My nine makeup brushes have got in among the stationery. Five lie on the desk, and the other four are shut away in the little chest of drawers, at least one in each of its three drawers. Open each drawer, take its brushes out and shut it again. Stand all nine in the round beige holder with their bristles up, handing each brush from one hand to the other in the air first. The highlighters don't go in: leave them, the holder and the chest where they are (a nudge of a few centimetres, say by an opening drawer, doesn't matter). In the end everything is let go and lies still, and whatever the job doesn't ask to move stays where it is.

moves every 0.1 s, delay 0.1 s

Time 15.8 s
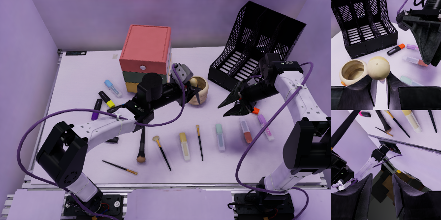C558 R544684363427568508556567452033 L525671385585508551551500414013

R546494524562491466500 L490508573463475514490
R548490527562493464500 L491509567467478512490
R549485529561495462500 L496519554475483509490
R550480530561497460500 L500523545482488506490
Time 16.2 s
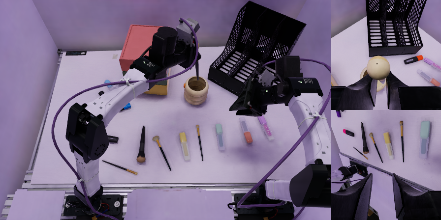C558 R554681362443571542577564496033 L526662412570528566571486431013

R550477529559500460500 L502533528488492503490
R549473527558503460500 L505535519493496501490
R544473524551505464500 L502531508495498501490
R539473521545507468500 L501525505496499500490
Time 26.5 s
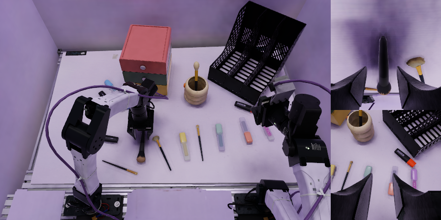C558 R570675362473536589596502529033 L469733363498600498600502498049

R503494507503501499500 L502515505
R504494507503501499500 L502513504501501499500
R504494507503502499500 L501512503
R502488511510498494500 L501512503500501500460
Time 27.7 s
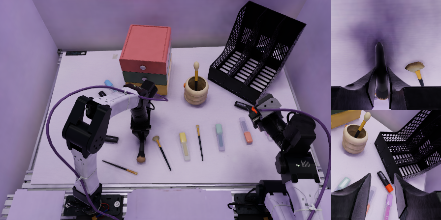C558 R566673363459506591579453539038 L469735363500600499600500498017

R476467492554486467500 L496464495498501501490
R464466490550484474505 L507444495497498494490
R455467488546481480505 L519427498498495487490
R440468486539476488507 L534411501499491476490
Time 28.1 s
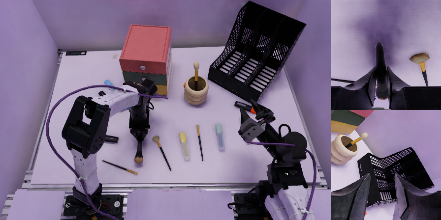C558 R558672362443484580555420524042 L468730361498600494600502499017

R432471487532473493500 L545403501498487468490
R425472489525472498505 L556397501496486458490
R423470490522473501500 L564394502494486452490
R430471495517480503500 L567397504492489449490
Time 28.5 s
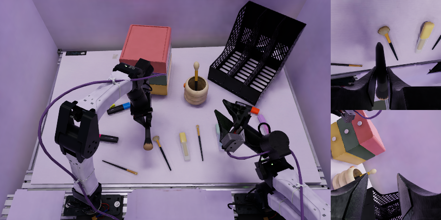C558 R534673359419478554539411523048 L479707365524597496597477509017

R438467501515486505500 L568398505490492449490
R453467503512493506500 L560407505492497453490
R464470505510497506500 L553417506493501459490
R477479505505500504500 L539440505495503469490
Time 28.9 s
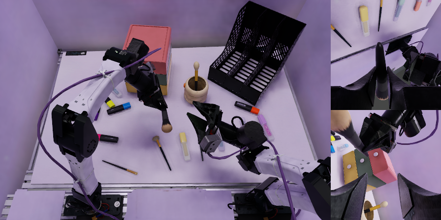C558 R513673358409478535532409527049 L495683368561579496578441520017

R485486505503501503500 L530453506498503477490
R494488506502502502500 L519466502500503484490
R497491507502503502500 L514471501502502487490
R498492504501501502500 L510481501502502491490
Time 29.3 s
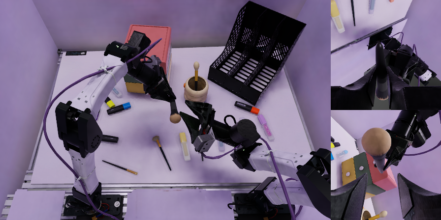C558 R508671358408477532532409526049 L502676370572569492569431523017

R498494501500500501500 L508491503502501494490
R498494501 L507491503502501495490
R498494501 L507491502502501495490
R498493501 L506490502502502495490
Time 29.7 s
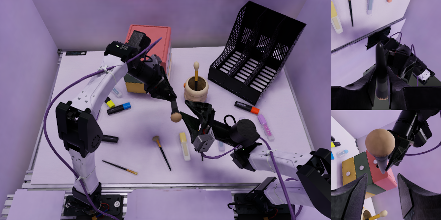C558 R508672358408477532532409527049 L502675371573568492568431524017

R498492500 L506490501503502495490
R498492500 L506489501503502495490
R498492500 L506488501503502494490
R499491501 L506488501503502494490
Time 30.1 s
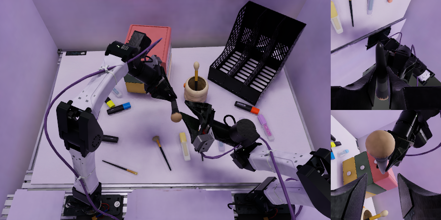C558 R508672358408478532531409527049 L503676371572569492568431524017

R499492501 L506488501503502495490
R499492501 L506488500503502495490
R499491501 L506488500503502495490
R499491501 L506488500503502494490
R499492501 L506488500503502494490
R499491501 L506488500503502495490
R499491501 L506488500503502495490
R499492501 L505488500502502495490
R494484500504498504500 L505488500502502495490
R490477499507495507500 L506488500502502495490
R483480501506494507500 L505487500503502495490
R478485504505494507500 L505487499503502494490
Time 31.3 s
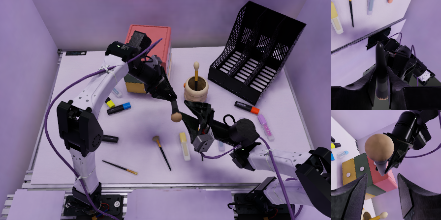C558 R507671358408477530532409526049 L503676371572569492568431524017

R478488507502497505500 L505486499503502494490
R480488510500501505500 L505486499503502494490
R484486508500502504500 L505486499503502494490
R488488507500502503500 L505486499503502494490
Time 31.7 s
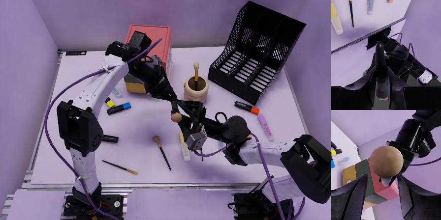C558 R501672359407476526531409527049 L503676371572569492568431524017

R493492507499503502500 L505486499503502494490
R496495507499503502500 L505487499503502495490
R497497506499502501460 L504487499502501495490
R498497505500502501460 L504489499502501496490
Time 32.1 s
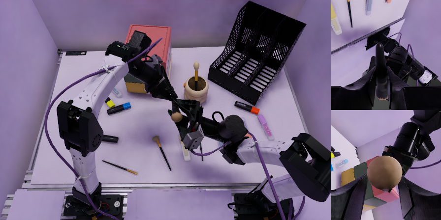C558 R499670359407475526532409527044 L503676372573568492567430523017

R499497505500502501462 L503489499502501497490
R498500504499501500481 L504489498501501496490
R497500503499501500481 L504489498501501496490
R498500503499501500481 L503489498501501496490
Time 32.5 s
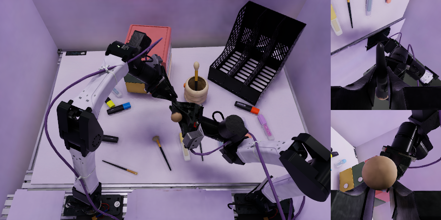C558 R499669360407474527533409526020 L503676372573568492567429522017

R497500503 L503489498501501496522
R498500503 L504489498501501496522
R498500503 L504489498501500496520
R498498503 L503490499
R498497503 L502491499
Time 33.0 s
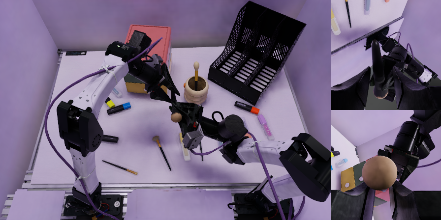C558 R499670360407475527533409527020 L504675372574566492566429523037

R498497503 L502491498
R498496503 L501491497
R502499512492503501490 L499482494502503496500
R505501521484506500490 L496472491503506493500
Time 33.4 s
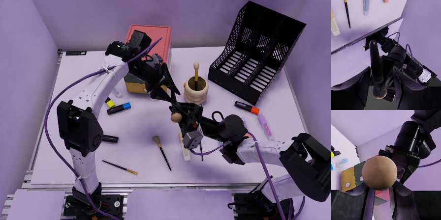C558 R499671360407475527532409527020 L504675372575566492566428523037

R513502536472512499490 L483473490510508497500
R520504548462517499490 L472476490517510502500
R531503562453525501490 L458495484522516509500
R538499571448530503490 L449509478527521514500
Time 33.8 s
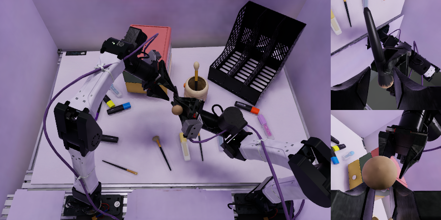C558 R501670368409484539533416542020 L500672371575566493566426514037

R542499578445535506490 L443522472534530520500
R545502580444538508490 L441534466538537524500
R545507576444540510490 L442541466539544526500
R544515572444541511490 L443544469539548527500
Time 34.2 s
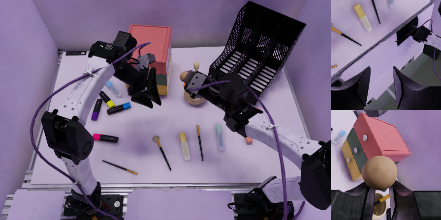C558 R512663391426502568554442561020 L486677364564577496574437477037

R540518559447542513490 L446543472536552526500
R536514547452542515490 L449542473534554526500
R525516533461538515490 L451539476530556525500
R517518525468533514490 L451538477528557525500
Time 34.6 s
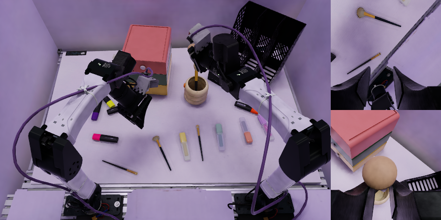C558 R520662411452531582580477555020 L471690352543590496562467429037

R509525519478525510490 L452536479524559525500
R503528518485519508490 L453535479521559525500
R500529517493512505490 L457533480518558523500
R498525518498508504490 L459533481516556522500
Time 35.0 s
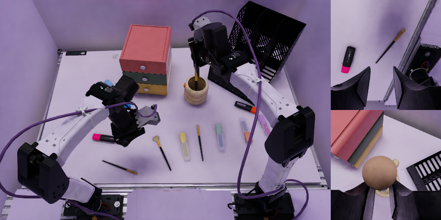C558 R522670416467548582591494540020 L459701342523597496519492402037

R498517515501505503490 L465533484513548519500
R499513513502504502490 L470533487510540516500
R500506512503503502490 L479529492506528512500
R500500512503503503490 L484527495504519510500
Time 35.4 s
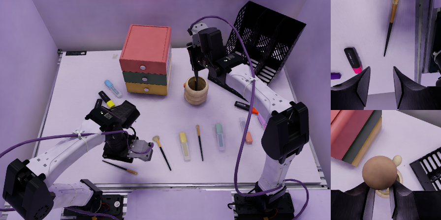C558 R522678417469551580592496538020 L450712334507600499475501403037

R500497510503503502490 L489520497502511507500
R500496508503502502490 L491516497501506506500
R499496508503502502490 L492508499501503505500
R500496508503502502490 L493504500501502504500
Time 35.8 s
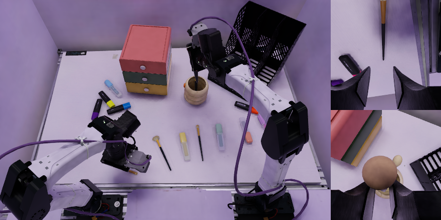C558 R521678418469551580592496538020 L448718333503600499465501406037

R500496508503502502490 L493502498500502505500
R500496508503502502490 L492502497499501505500
R500496508503502502490 L491501496499501505500
R500496508503502502490 L491501496499501505500
R499497507503502502490 L491502496499501505500
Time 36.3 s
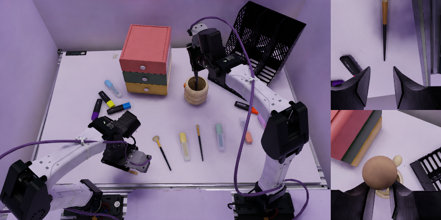C558 R521678418469551580592496538020 L448719333504600500465501406037

R499498506502502501490 L491502496499501505500
R500500504 L491501496499501505500
R501501503 L491502496499501505500
R501500503 L491501496499501505500
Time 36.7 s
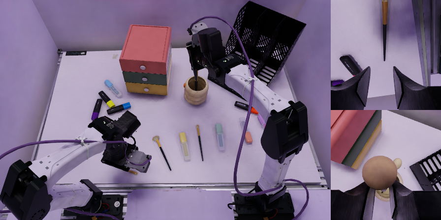C558 R521677419469549581593496538020 L448719333504600500465501406037

R501500503 L491501496499501505500
R501500503 L491501496499501505500
R501499503 L491502496499501505500
R501499503 L491501496499501505500
R501499502 L492501497499501505500
R500499502 L493501497499501504500
R500499502 L493501497499501504500
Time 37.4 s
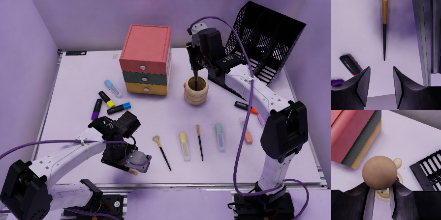C558 R521678419469549581593496537020 L448719333503600500465501406037

R501499502 L493501497499501504500
R501499503 L493501497499501504500
R501498503 L493501497499501504500
R501498502 L493501497499501504500
R501498502 L494501496499501504500
R501498502 L495501496499501503500
R501498502 L497501497
R501498502 L498501498
